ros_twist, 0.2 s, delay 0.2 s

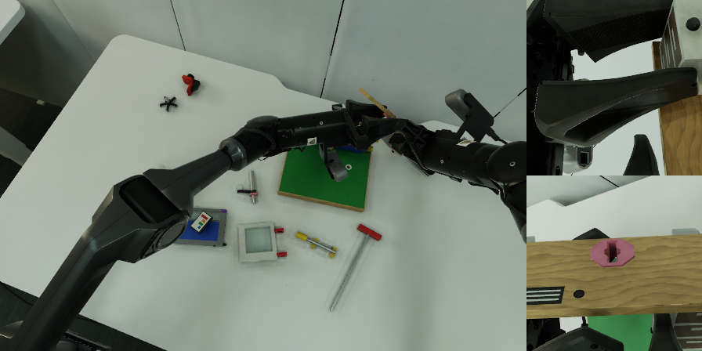R 531 -154 181, 48 45 -75, -6 -84 -54, 34. L 557 -108 208, 43 -90 6, 75 32 -57, 59. Camera 164 -1 733, 38 13 -92, 31 -95 0

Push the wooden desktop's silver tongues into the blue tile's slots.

right_twist: {linear: {x: 0.000, y: 0.000, z: 0.000}, angular: {x: 0.00, y: 0.00, z: 0.00}}
right_gripper: {position: 0.000}
left_twist: {linear: {x: -0.030, y: 0.054, z: 0.023}, angular: {x: -0.06, y: 0.08, z: 0.03}}
left_gripper: {position: 0.059}
